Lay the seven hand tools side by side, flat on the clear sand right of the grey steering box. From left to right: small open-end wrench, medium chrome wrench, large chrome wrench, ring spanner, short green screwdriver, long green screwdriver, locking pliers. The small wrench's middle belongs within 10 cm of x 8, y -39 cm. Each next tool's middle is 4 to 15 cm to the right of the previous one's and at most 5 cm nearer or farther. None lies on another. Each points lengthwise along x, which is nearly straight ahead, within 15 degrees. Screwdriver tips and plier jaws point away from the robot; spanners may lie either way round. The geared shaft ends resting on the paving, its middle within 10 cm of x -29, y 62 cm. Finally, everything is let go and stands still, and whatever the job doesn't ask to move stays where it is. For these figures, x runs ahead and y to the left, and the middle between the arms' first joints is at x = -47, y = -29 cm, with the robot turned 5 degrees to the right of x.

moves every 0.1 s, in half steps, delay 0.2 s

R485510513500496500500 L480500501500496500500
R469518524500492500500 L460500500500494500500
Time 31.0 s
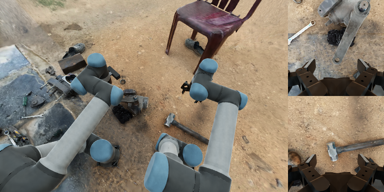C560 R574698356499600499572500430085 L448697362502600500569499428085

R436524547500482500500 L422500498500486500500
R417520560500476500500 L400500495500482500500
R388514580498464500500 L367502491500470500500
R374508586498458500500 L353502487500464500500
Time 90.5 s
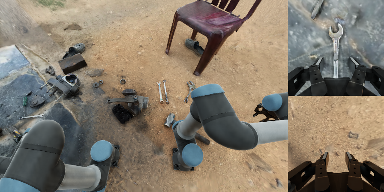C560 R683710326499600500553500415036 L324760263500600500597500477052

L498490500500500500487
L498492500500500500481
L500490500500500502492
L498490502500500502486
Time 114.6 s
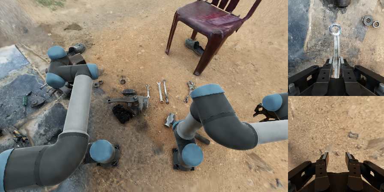C560 R683710326499600500553500415036 L401700378500600500555500583012

L660504544498540500490
L660504546498540500490
L660504546498540500490
L660504546500538500490
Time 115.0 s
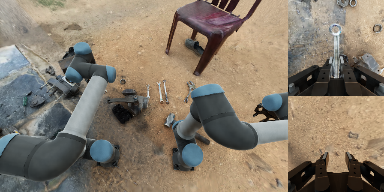C560 R683710326499600500553500415036 L430700385500600500574500567012

L662502546500538500490
L662502546500536502490
L662504546500536502490
L660506546500534502490
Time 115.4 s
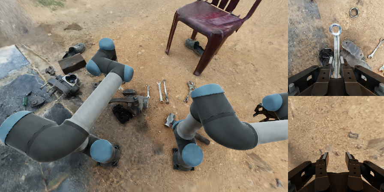C560 R683710326499600500553500415036 L458700394500600500588500547012

L658524546500532500490
L656542544500530500490
L646574541500530500490
L636590539498528500490
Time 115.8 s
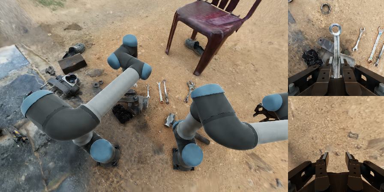C560 R683710326499600500553500415036 L487702402500600500596500528012

L620614534498524502490
L610624531500522500490
L593640523500516500490
L581648522500512500490
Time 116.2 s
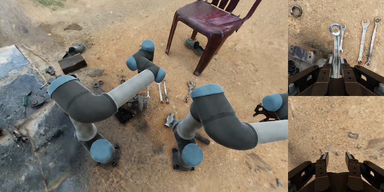C560 R683710326499600500553500415036 L510718409500600500599500512012

L561654515
L549654512
L528636505
L520622501
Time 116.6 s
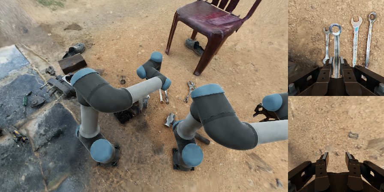C560 R683710326499600500553500415036 L524743413501600501600499505012

L508592498
L504576498
L500550496
L500540496
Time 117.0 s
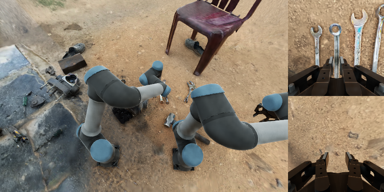C560 R683710326499600500553500415036 L528762414501600501600499505012

L500526496
L500524496
L500516496
L500514496
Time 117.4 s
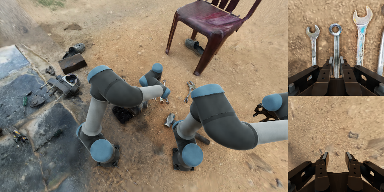C560 R683710326499600500553500415036 L528767414501600501600499505012

L500510496
L500510496
L500508496
L500506498
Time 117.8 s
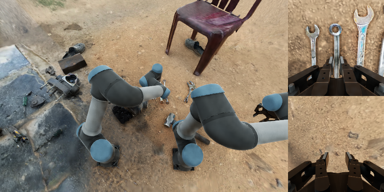C560 R683710326499600500553500415036 L528768414500600501600500505012

L500504498
hold
hold
hold
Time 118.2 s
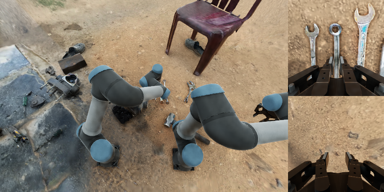C560 R683710326499600500553500415036 L528769413500600500600500505012

hold
L500500500500500500519
L500500500500500500519
L500496500500500500519
L500494500500500500510
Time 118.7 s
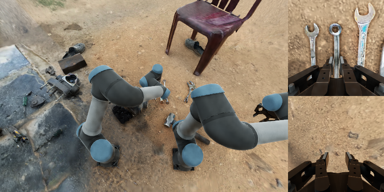C560 R683710326499600500553500415036 L528769413500600500600500505017

L498472500
L500450500
L496410500
L492386502
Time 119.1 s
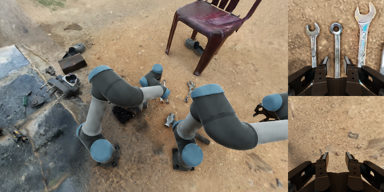C560 R683710326499600500553500415036 L527767413499600500600501505031

L480354501500490500500
L470340501502480500500
L454332498502468498500
L444336497502464498500
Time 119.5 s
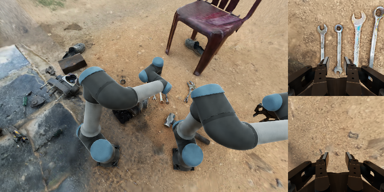C560 R683710326499600500553500415036 L525748412499600499600501508031

L426344494502458498500
L416348492502454498500
L393366489502448498500
L379380488502446498500
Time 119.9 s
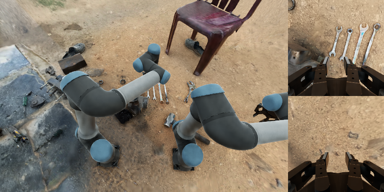C560 R683710326499600500553500415036 L514721411499600499595501530031

L359418483502444498500
L349446481502442498500
L339476480502438500505
L337484480502436500505
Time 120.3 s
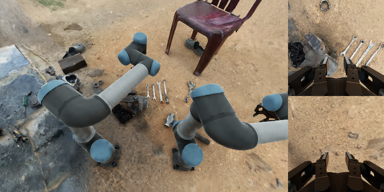C560 R683710326499600500553500415036 L493703408500600500580501560031

L335492478502434500506
L335492478500432498500
L335494476500430498500
L335492476502430498500
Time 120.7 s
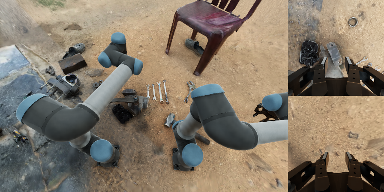C560 R683710326499600500553500415036 L464701405499600500550501587037

L335494476502428500515
L335494478502428500515
L335496478500426500513
L335498476502426500500
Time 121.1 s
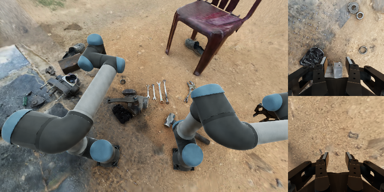C560 R683710326499600500553500415036 L431701401500600500502500600050

L335502476502426500500
L335504476502428500500
L337508476500428500500
L337508478500428500500
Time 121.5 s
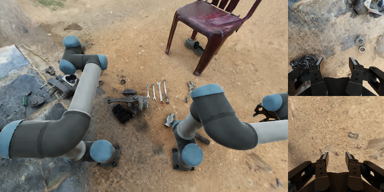C560 R683710326499600500553500415036 L405702397500600500463500593052

L337512480502428500500
L335512480502430500500
L337516478502432500500
L337518478502434500500
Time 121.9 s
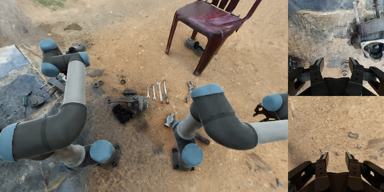C560 R683710326499600500553500415036 L372705393500600500423500563052

L339522478502436500500
L337524480502438500500
L339526480500440500500
L339528478500442500500
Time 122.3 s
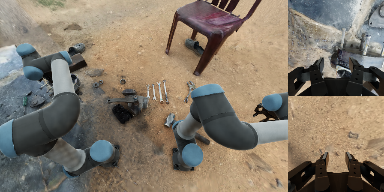C560 R683710326499600500553500415036 L347709389500600500405500532052

L339534478500446500500
L339538478502450500500
L341544478502454500500
L345546478502456500500
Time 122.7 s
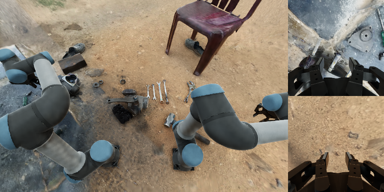C560 R683710326499600500553500415036 L318715386500600500400500498052

L347556478500460500500
L351564477500464500500
L365574479500478500500
L379578480500490502500
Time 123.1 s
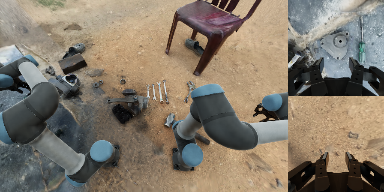C560 R683710326499600500553500415036 L287726382500600500405500469052

L411576486
L433574489
L466558494
L480546493
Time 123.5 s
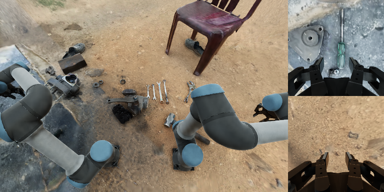C560 R683710326499600500553500415036 L271739380500600500406500465052

L492522496
L494510494
L496498496
L496498496
